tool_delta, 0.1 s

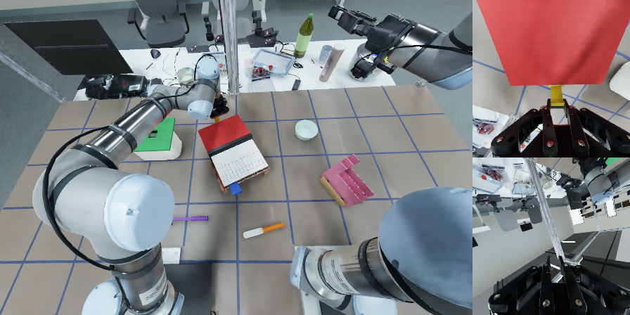R 255 242 529, -65 -2 76, -72 -30 -63, 22. L -142 660 556, -10 97 22, -90 0 -43, 30. Camera 810, -4 91 42, 100 5 0

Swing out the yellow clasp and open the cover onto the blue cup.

R500500500500500500501 L501500505500500500470
